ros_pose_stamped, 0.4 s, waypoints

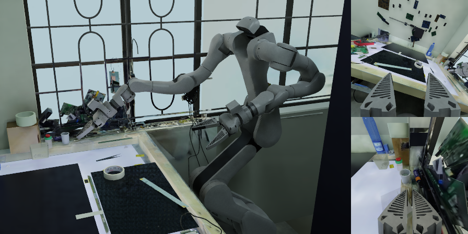R 810 -299 26, 76 -5 -64, -7 -100 -1, 14. L 353 257 173, 92 -1 -38, 12 -94 32, 119. Camera 955 1633 814, -31 -89 -34, -94 33 0
right_pose: {position: {x: 0.8102, y: -0.2994, z: 0.0256}, orientation: {x: 0.906, y: -0.034, z: 0.421, w: 0.012}}
right_gripper: {position: 0.0144}
left_pose: {position: {x: 0.3526, y: 0.2575, z: 0.1732}, orientation: {x: 0.819, y: 0.141, z: 0.547, w: 0.099}}
left_gripper: {position: 0.1186}

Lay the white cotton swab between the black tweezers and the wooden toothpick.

right_pose: {position: {x: 0.8099, y: -0.3002, z: 0.0186}, orientation: {x: 0.906, y: -0.034, z: 0.422, w: 0.013}}
right_gripper: {position: 0.0160}
